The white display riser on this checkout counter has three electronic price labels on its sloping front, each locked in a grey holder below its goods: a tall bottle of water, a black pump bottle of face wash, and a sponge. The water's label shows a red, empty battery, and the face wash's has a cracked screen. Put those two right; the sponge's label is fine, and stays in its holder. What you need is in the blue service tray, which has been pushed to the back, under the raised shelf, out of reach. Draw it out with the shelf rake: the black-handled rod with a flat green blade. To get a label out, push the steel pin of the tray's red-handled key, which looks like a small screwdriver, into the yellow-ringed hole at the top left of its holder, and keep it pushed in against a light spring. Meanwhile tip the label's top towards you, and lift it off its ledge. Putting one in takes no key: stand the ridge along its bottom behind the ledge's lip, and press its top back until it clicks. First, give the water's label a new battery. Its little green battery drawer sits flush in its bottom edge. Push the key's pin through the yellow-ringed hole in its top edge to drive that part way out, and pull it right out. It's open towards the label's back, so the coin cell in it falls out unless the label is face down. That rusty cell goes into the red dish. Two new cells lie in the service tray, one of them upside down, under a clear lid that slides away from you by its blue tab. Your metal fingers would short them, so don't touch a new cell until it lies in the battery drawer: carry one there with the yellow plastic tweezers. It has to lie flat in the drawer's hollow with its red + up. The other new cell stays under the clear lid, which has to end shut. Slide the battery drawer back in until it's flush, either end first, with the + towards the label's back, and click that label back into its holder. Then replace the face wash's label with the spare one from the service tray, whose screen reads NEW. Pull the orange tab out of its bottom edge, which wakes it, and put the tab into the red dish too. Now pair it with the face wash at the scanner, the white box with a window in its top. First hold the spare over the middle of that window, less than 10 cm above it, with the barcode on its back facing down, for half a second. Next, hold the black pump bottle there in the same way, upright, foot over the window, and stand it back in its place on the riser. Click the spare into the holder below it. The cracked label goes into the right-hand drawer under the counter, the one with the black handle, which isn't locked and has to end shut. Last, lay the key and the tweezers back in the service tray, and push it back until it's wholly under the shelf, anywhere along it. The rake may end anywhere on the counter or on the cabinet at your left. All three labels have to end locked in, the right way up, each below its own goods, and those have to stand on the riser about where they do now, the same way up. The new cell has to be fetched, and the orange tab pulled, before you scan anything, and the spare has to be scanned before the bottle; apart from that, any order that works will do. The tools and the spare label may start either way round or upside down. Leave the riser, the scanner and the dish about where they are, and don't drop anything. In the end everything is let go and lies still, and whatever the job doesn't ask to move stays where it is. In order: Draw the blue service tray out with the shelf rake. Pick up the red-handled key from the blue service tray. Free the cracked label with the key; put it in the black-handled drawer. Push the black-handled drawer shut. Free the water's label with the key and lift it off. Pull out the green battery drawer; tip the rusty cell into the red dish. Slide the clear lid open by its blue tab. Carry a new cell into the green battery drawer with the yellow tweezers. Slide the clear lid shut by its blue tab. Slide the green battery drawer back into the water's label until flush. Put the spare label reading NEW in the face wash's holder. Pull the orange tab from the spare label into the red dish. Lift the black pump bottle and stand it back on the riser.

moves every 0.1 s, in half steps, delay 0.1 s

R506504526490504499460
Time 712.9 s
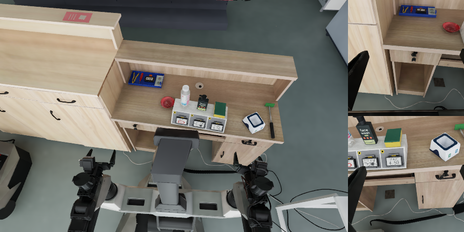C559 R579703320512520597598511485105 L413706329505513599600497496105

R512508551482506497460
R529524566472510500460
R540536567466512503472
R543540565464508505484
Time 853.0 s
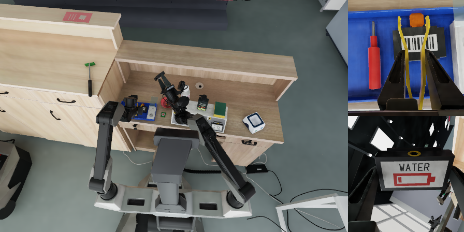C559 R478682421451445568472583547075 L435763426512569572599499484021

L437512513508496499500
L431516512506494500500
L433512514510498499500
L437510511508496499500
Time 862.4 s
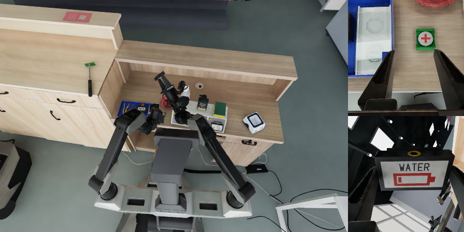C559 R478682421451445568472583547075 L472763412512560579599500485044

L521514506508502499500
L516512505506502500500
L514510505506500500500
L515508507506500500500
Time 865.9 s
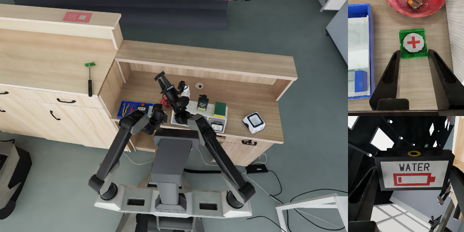C559 R478682421451445568472583547076 L477762416525558577597489477030

L474394504488518473490
L474394500490518473490
L476394498490518473490
L474394498490518473490
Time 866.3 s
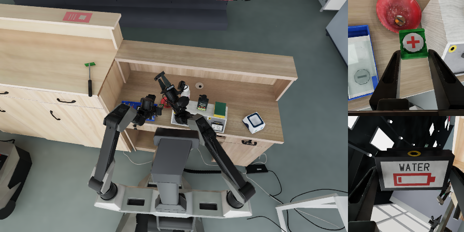C559 R478682421451445568472583547076 L474744415548559566588468465030

L474392500492516471490
L474390502492516471490
L476392498492518471490
L476392498494518470490
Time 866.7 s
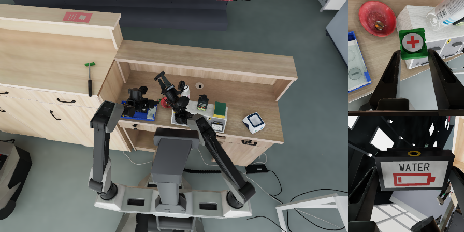C559 R478682421451445568472583547076 L470725413568552552574447457030

L476392496494516470490
L476394496494516470490
L477394494494518470490
L475394492492518473490
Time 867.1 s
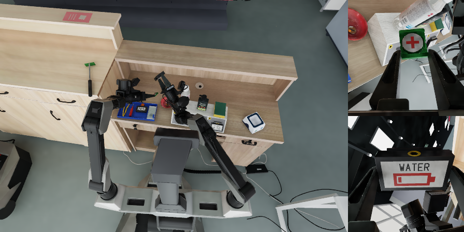C559 R478682421451445568472583547076 L466706410584539538554430453030

L475396488492516473490
L475394486494516470490
L486414495496514476490
L496434504497512484490
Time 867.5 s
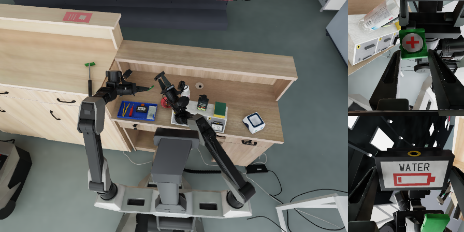C559 R478682421451445568472583547076 L462688408594524525534418453030

L509464509499506492490
L513488513
L515496511
L517496511
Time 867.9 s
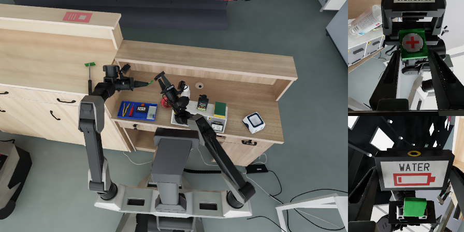C559 R478682421451445568472583547076 L463684410595521522530417454030

L517494509
L517496509
L514496505
L510496501
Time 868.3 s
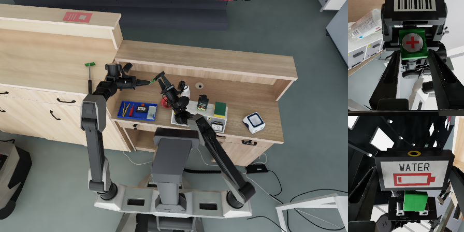C559 R478682421451445568472583547076 L466683411595521522530417453030

L506496500
L504496500
L504496498
L504498498
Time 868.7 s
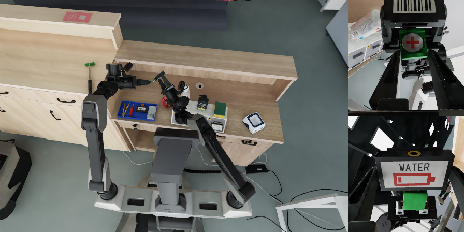C559 R478682421451445568472583547076 L466683411595521522529417453030

hold
hold
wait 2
L500500500504504496490
L502500500507508491490
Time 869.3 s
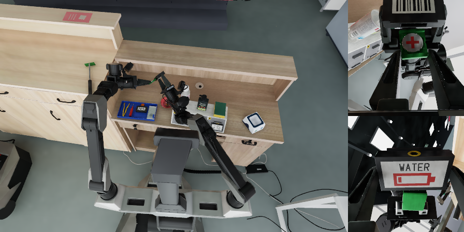C559 R478682421451445568472583547076 L466683411595520522528417451030

L504500502505506494490
L504504506504504496490
L502502504
hold
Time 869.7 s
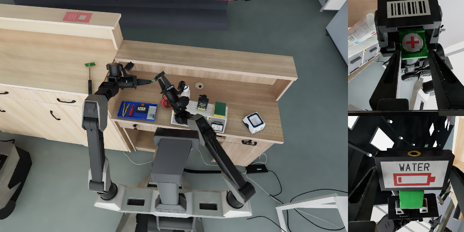C559 R478682421451445568472583547076 L467682412597516519524418448030

hold
hold
L502500502
L504500504500498500490
L506500505
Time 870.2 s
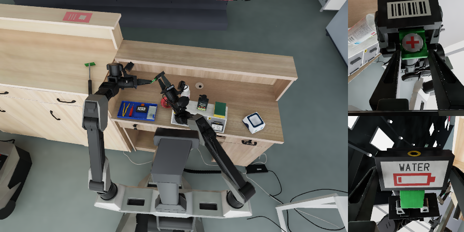C559 R478682421451445568472583547076 L467682412597516519524418448030

L508500505498500500490
L509502507
L509500509
L513498509
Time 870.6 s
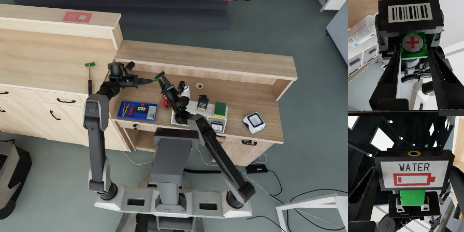C559 R478682421451445568472583547076 L469682413597516519523418448030

L513498511
L511500507
L511500507
L513498509
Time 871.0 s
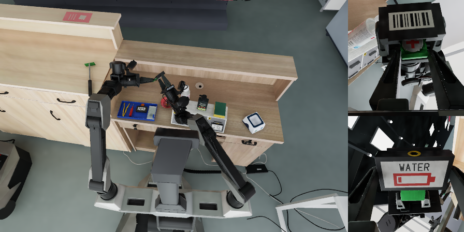C559 R478682421451445568471583547076 L471682415597516519524418449030

L511500507
L506500503
hold
hold
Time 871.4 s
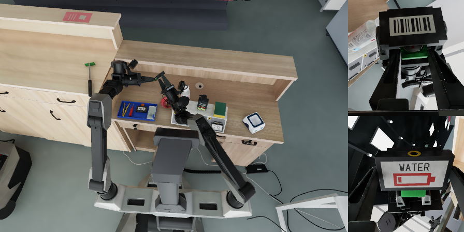C559 R478682421451445568472583547076 L472682416597516519524418449030

hold
L502498500500500500514
L502500500500500500509
L502500500500500500508
hold
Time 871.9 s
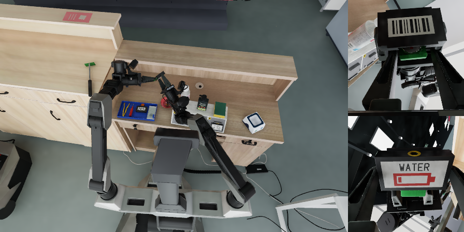C559 R478682421451445568472584547076 L473682416597516519523418449039

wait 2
L494502495498498504500
L489504487497496506500
L488502481497494508500
L488500481497494508500
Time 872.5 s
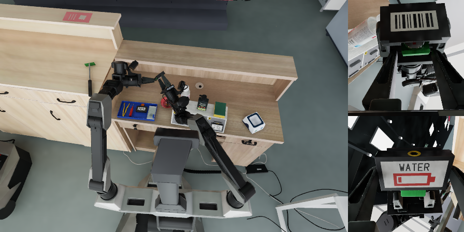C559 R478682421451445568472584547076 L472683414596520521528418451039

L493500489496496504461
L498502496498500500461
L498502500500500500475
L498500500500500500494
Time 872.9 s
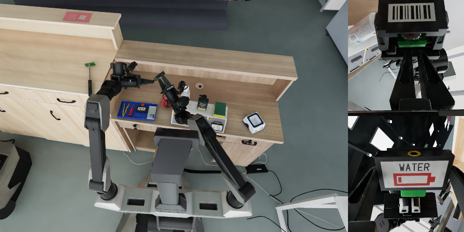C559 R478682421451445568472584547076 L471683413595522522530418452000

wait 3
L502500504
L507500509
L511500511
L513500511
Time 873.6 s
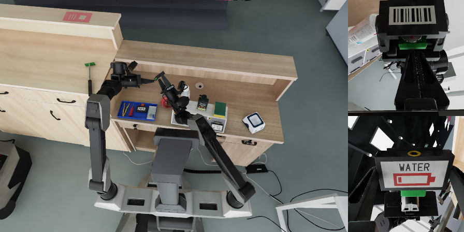C559 R478682421451445568472584547076 L471683414595521522530417452000

L517498509
L517498509
L517500509
L517500509
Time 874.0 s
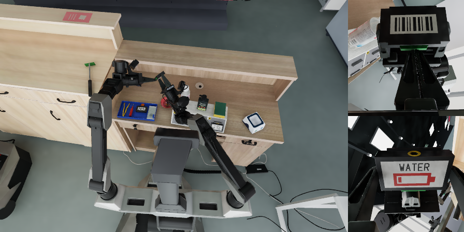C559 R478682421451445568472583547076 L473683416595521522530417452000

L514500505
L510500499
L493498493
L481494490
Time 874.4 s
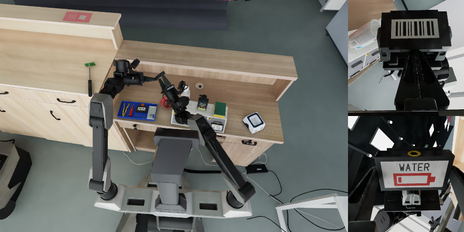C559 R478682421451445568472583547076 L474683417595522522530417452000

L481494492
L479492494
L481496492
L481498492
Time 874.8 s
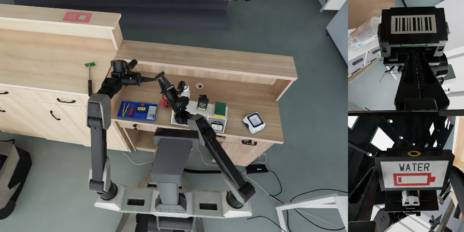C559 R478682421451445567471583547076 L471682415595522522530418452000

L481496493
L483496493
L485496493
L485496493
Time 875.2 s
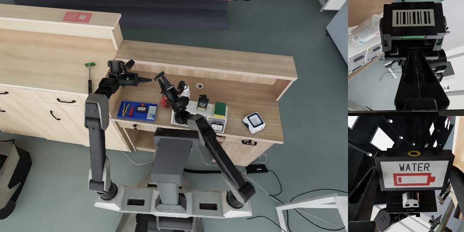C559 R478682421451445567471583547076 L467682414595522522530417452000

L490498495
L494498498
hold
hold
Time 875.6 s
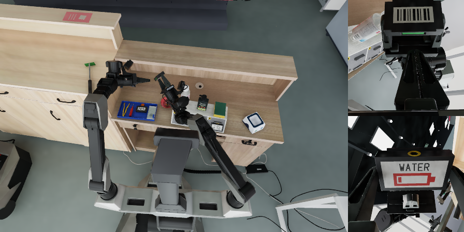C559 R478682421451445567471583547076 L466682414595522522530417453000

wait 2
R502512500497504490490 L494520504502494506540
R502522498497510482490 L489542513503488514540
R506528496494514476490 L483564515502484522540
R509524493494514476490 L481572514502484524540
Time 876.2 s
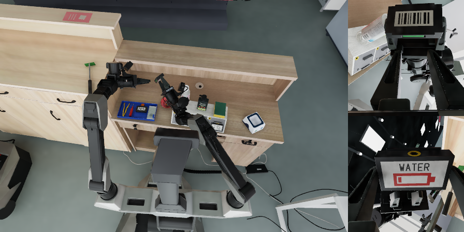C559 R477687421449452571482587546075 L465686415592527528538421452036

R509514491497510482490 L485560507499488518539
R509514489497510482490 L485560507502488520524
R511524487496514476490 L481564510504486524509
R507520487496510480490 L486556505501488518500
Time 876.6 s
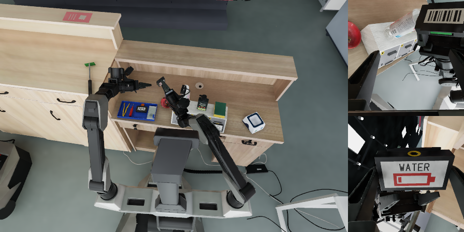C559 R480695420449465579503590542075 L460701418582542538556430455080

R507520485495510482490 L486558503499490518500
R511526485494512478490 L482564505502488524500
R507524485494510480490 L484560505500490520500
R509526485494510478490 L486562505500490520500
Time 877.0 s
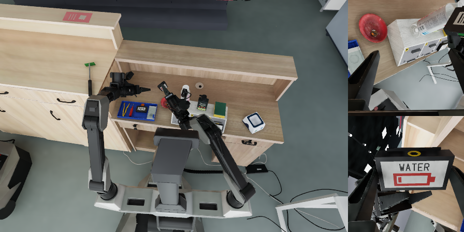C559 R482702418451476584519591537075 L456712420572552545569439460080

R511532485494512476490 L485570507502488524500
R509526485496510480490 L490562503500490520500
R509528485496508480490 L490564503498490520500
R511534485494512476490 L485568507502488524500
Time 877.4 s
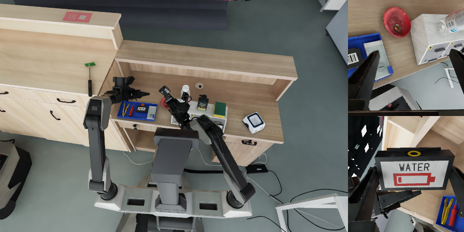C559 R484709416455486588536587532075 L452723422559561552580452466080

R509528487494510480490 L488560505501492518500
R507528483494508480490 L488564503499490518500
R513534483494510476490 L483568509502488524500
R509528485494508480490 L490560503500492520500
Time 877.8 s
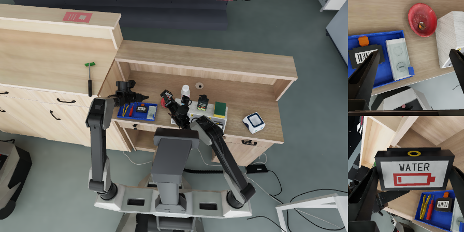C559 R487716414461497592553581525076 L447734425544568559590466472080

R509530485494510478490 L490564501500490520500
R513534485494512474490 L484568505504488524500
R509530485494508480490 L490558503501490518500
R509534483494508478490 L490568499500490520500
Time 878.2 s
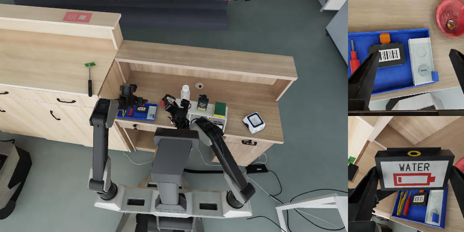C559 R490724411468507594566573517076 L444746426530572562596479479080

R515542483494510474490 L486568503502488524500
R509538483494508478490 L492558499502492520500
R511544483492508477490 L493558493499494516500
R516552479491512469490 L490552495501492518500
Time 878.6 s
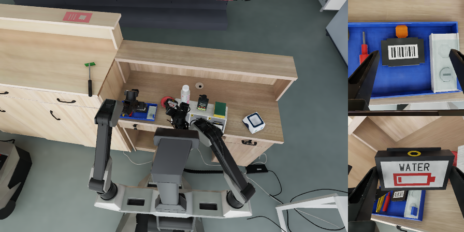C559 R493730409477514596578562509076 L440757427514574566599493486080

R522562474489514465490 L492540497501492514500
R520564472489512465490 L500534494499496510500
R520564474489512465490 L502516496
R522564474489512465490 L506504498
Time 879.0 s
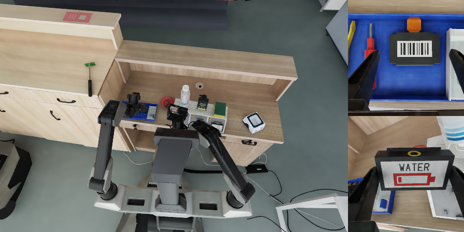C559 R499740405492524597591541497076 L438762427506574567600500491080

R524564472489512465490 L506502498
R526564470489512465490 L506500498
R525564468489512465490 L506500498
R524560470489510469490 L504502498
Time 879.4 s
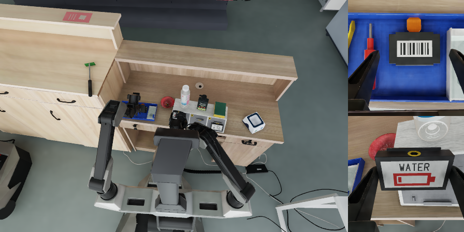C559 R505751400509530595597518485076 L438762427506574567600501491080

R514544479492506479490 L504502498
R513536485495506482490
R513534487495506482490
R511530489495504484490
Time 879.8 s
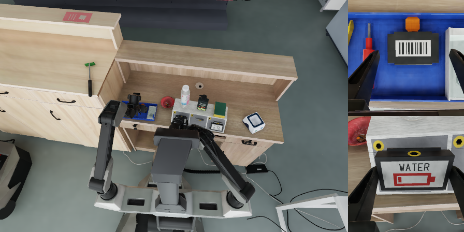C559 R508758397518532593598504480076 L439763427506574567600501490080

R503522494497502490490
R500516502
R501514508
R503514510
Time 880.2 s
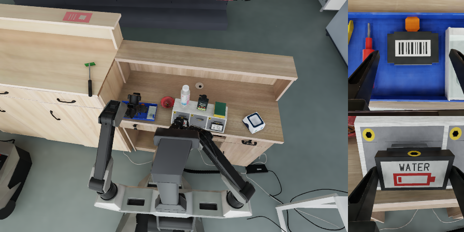C559 R509761397520533592598499479076 L439763427506574567600501490080

R503514510
R505514512
R505514512
R505510508
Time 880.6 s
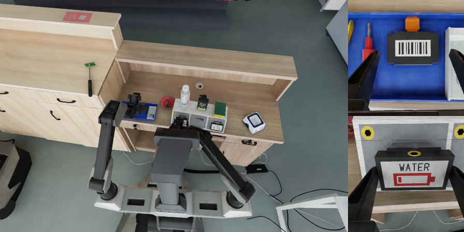C559 R509763398520533592598499479076 L439763427506574567600501490080

R504506504
hold
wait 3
R502504504 L500518496
R500506506500500502490 L497536492500502498500
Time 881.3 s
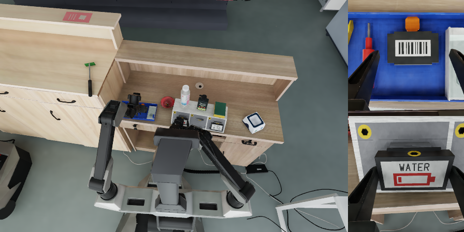C559 R510764399520533592598499479076 L439763427506574567600501490080

R500506506 L497546488
R500508506 L497542490
R500508504 L496528500
R502508504 L496522504502500500500
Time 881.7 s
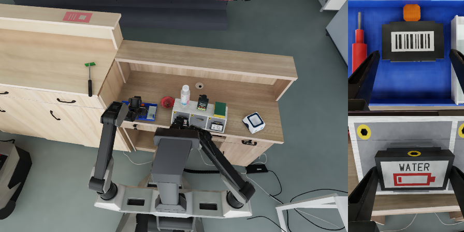C559 R510765400520533592598500479076 L439771425507574567599501489080

R502506504 L497522506
R502504504 L497522506
R502504504 L496514504500500498460
R502506504 L498504504500500498460
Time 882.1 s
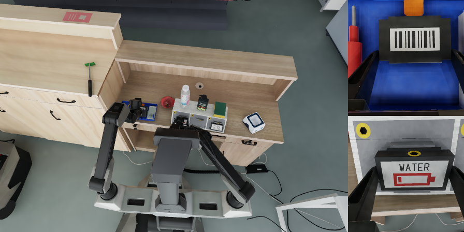C559 R509765401520533592598500479076 L439774426507574567599501489075

R502508500 L498500502500500498460
R502512494 L498500502500500498460
R501516490 L498500502500500498460
R501518488
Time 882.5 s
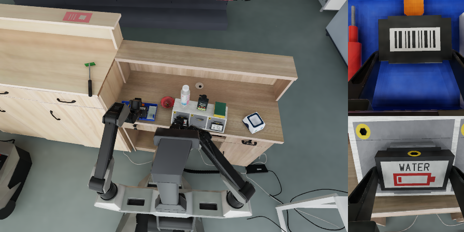C559 R510765401520532593598501478076 L439774426507574567599501489076

R499518486494498498490 L498480500
R497518486492498499490 L498460496
R497512490494498497490 L500464498
R500510496490498499490 L500456504
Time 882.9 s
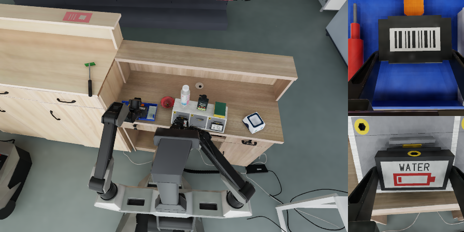C559 R509766400520533592598502479076 L439771425507574566599500489076

R502510498486500499490 L500462502
R502508500486500499490 L500458502
R500508498490498499490 L500460504
R500508498492498501490 L500472502
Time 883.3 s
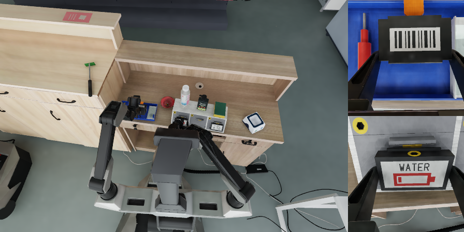C559 R509767400520539590598501478076 L439765425507574566599500489076

R500508500486500501490 L502484502
R500508502478498502490 L502492500
R500508502478498502490 L500494500
R502506504480498504490 L500494500
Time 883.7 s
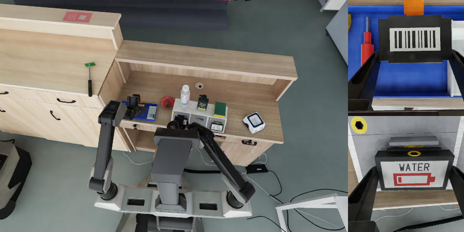C559 R509767401519548586598500479076 L438764425507574566599500489076

R502508504482500503490 L500492502
R504508504482500503490 L502492502
R504508502488500501490 L502494502
R504508502
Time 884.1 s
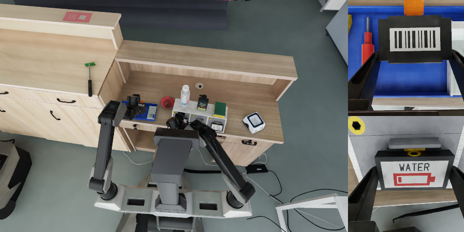C559 R509767401518557581598500479076 L438763425507574567599500489076

R502504498504498498490
R501500492510498495490
R501500490510500497490
R499500492
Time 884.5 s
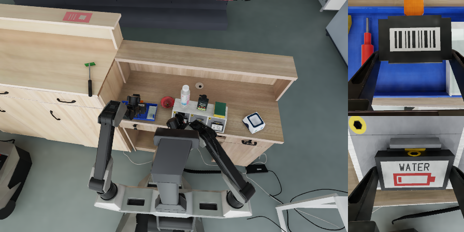C559 R509767401517553583598500480076 L439764425508574567599500489076

R503504494
R503502494
R503502494
R503502494
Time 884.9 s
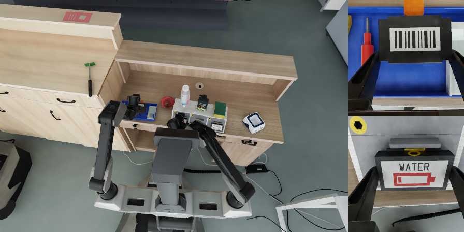C559 R509767401517552584598501480076 L439763425507574567599500489076

R503502494
R503502494
R502502494
R504502500496502498490 L510492497494494495490
R502502506492502501490 L522484494489490487490
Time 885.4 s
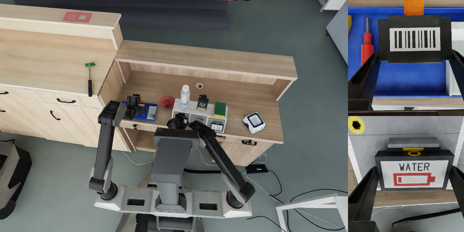C559 R510767401518553583598500479076 L439764424507576565600498492076

R502502504494500500519 L533470491484488479490
R500500502498500500519 L539462489482486475490
R495478482500498502519 L535464487482488477490
R489456463500496502505 L533466487484490481490
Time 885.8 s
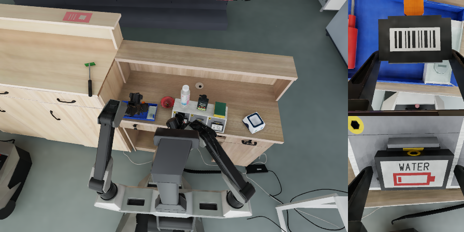C559 R510767400519555581598499478094 L445759421513582556598483503076

R485442459502494502500 L525474488487490485490
R478436480508478503500 L531470485484488481490
R484438499512466505500 L537466481480486478490
R495442506515464507500 L540460479480486476490
